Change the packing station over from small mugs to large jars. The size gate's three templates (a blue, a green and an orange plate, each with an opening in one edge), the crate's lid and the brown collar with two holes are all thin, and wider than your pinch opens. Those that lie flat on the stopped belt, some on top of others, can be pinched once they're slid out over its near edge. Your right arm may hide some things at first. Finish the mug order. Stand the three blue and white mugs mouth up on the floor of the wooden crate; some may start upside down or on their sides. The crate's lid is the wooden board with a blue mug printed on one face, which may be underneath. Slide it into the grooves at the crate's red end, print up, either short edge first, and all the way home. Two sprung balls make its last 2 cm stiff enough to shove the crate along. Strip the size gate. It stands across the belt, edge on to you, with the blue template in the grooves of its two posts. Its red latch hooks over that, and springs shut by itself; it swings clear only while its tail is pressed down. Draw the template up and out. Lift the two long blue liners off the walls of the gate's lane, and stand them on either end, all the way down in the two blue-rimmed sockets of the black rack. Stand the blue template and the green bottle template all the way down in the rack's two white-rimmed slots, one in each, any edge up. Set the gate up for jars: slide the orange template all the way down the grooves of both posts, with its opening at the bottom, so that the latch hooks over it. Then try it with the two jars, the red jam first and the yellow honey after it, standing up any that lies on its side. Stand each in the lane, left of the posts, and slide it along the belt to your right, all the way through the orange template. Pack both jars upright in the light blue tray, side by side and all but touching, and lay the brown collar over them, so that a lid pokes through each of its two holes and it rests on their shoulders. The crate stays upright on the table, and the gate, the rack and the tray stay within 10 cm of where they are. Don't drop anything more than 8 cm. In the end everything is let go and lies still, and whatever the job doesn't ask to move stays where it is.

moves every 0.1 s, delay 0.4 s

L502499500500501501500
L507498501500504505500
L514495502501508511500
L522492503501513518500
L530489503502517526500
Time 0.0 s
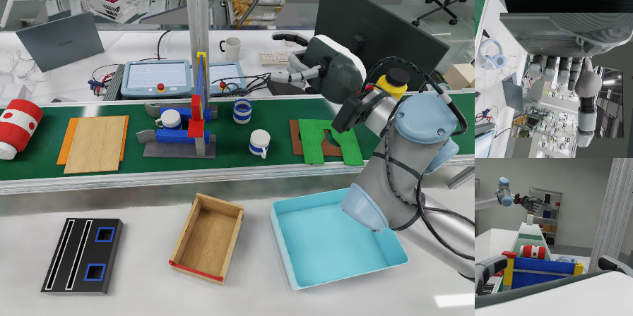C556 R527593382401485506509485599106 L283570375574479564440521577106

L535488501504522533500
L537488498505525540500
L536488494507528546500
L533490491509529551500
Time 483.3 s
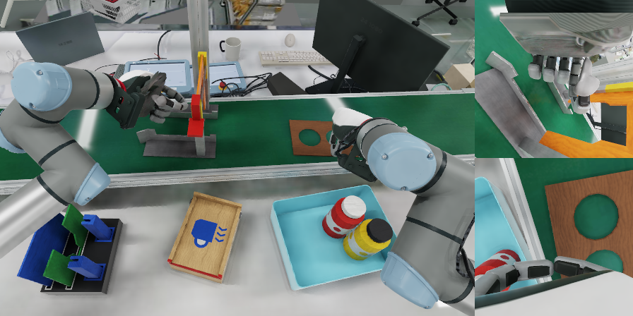C556 R571646361482598508519496598000 L471636384593538497483549585000

R479513524498488496500
R467518538497481494500
R459521552496475492500
R454521562497470490500
R454517568498467488500
R458512568500467488500
R465507561501471489500
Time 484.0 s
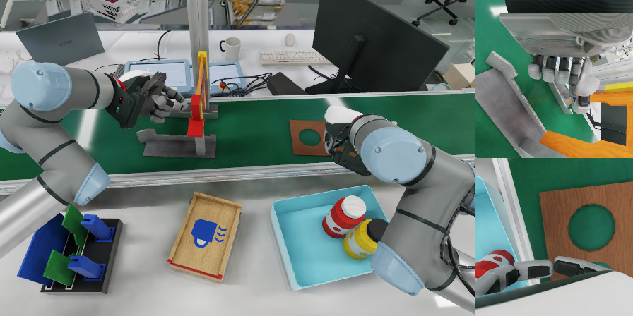C556 R566650367485599504508497600000 L471636384593538497483549585000

R474503548502477491500
R483501532502485494500
R490500519502491496500
R494500510501495498500
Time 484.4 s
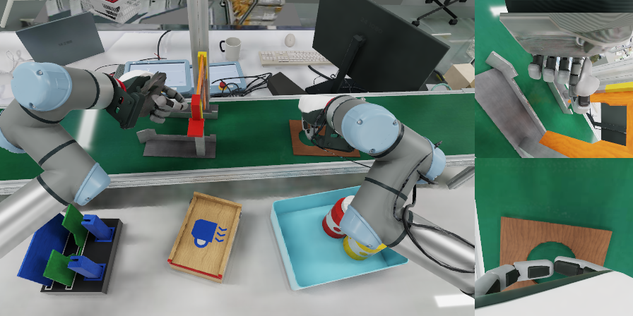C556 R557654381493600499484500599000 L471636384593538497483549585000

R497499505
R498499502
R498499501
hold
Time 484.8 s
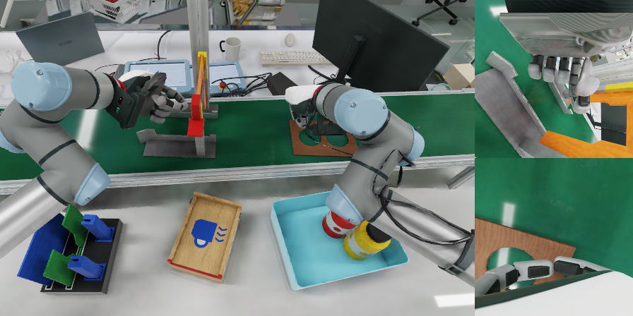C556 R552655391500600500469500595000 L471636384593538497483549585000

hold
hold
hold
hold
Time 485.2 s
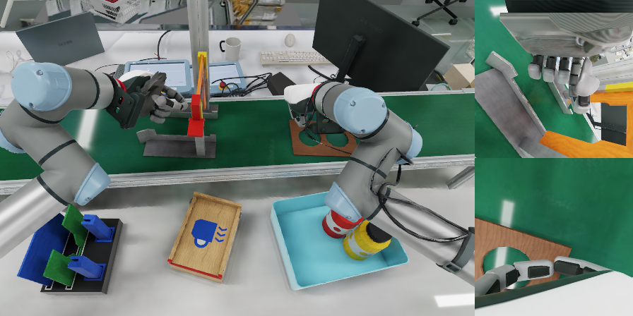C556 R552655391500600500468500595000 L471636384593538497483549585000

hold
R500502500
R501504500
R501506500
R501508500
R501509500
R500509499
R500509499
R500508499
R501507499
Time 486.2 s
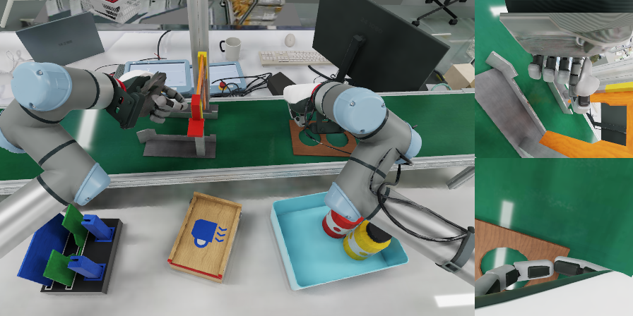C556 R551655392500600501468499595000 L471636384593538497483549585000

R501507499
R501507499
R501507499
R500507498
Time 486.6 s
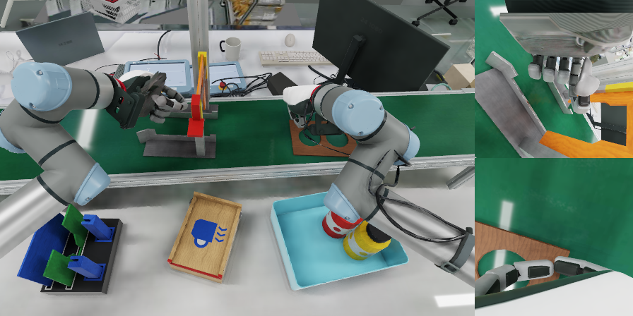C556 R551656392500600501468499595000 L471636384593538497483549585000

R500507498
R500508498
R500508499
R501508499
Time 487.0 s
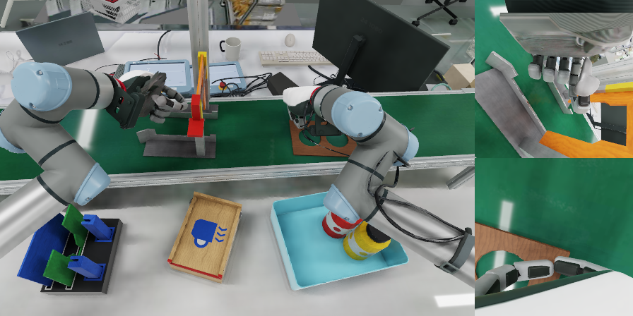C556 R551657392500600501468499595000 L471636384593538497483549585000

R501507499
R501506499
R501505498
R500504498
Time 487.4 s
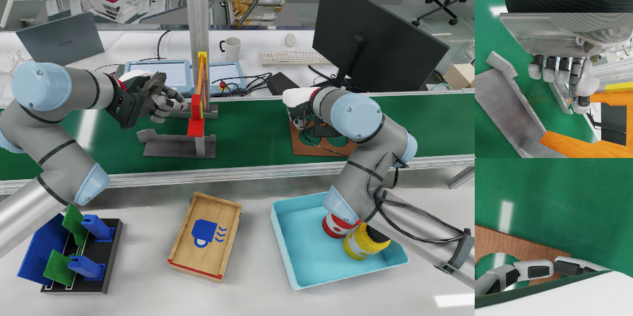C556 R551659392500600501468499595000 L471636384593538497483549585000

R500504498
R500502499
hold
hold
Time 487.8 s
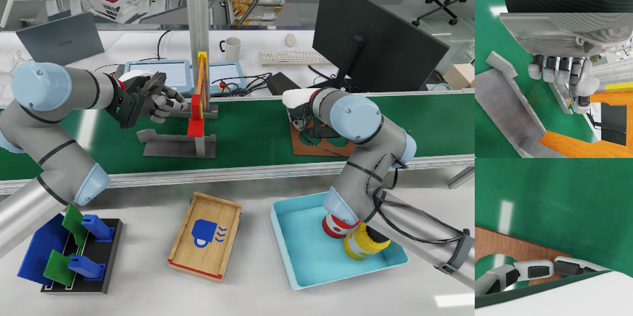C556 R552659392500600500468499595000 L471636384593538497483549585000

hold
R500502500
R500503500
R500503500
R500503499
R501502499
R501502499
R501502499
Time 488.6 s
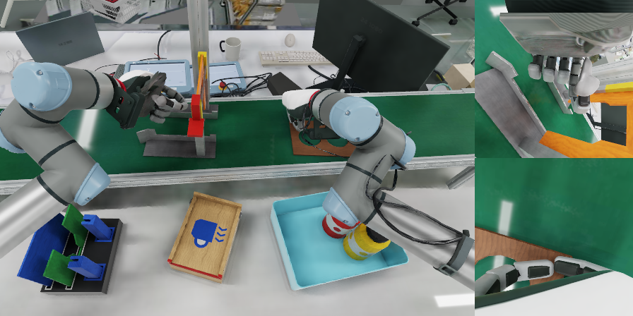C556 R551660392500600501468499595000 L471636384593538497483549585000

R501502499
R501502499
R501502499
R501502499
R501502499
R501502499
R501502499
R501502499
R501502497
R501502495
R501502492
R502502489
R502502487
R502503486
R502503486
R502503486
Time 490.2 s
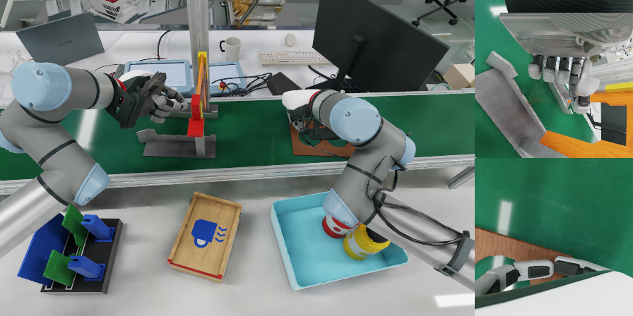C556 R551660391500600501468499595000 L471636384593538497483549585000

R502503486
R502502485
R502502485
R501502485
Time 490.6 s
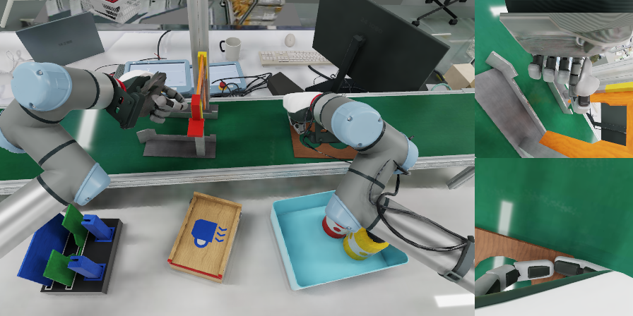C556 R552660389500600501468499595000 L471636384593538497483549585000

R501502485
R501502485
R502503485
R502503486
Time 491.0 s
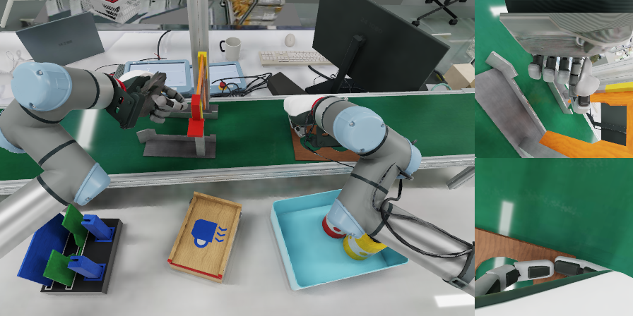C556 R552660386500600501468499595000 L471636384593538497483549585000

R502503486
R502503486
R502503485
R502502485
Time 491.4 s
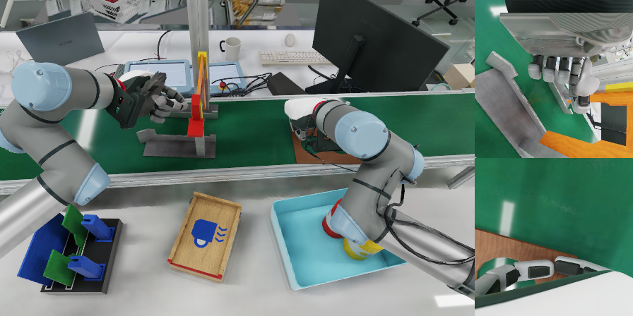C556 R552660383500600501468499595000 L471636384593538497483549585000

R502502485
R502502485
R502502485
R502503485
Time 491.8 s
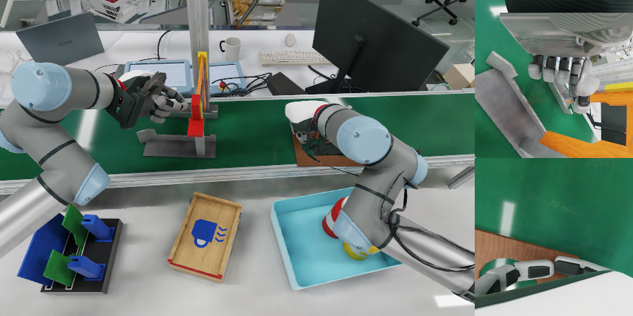C556 R553660380500600501468499595000 L471636384593538497483549585000

R502503486
R502503486
R502503486
R502502485
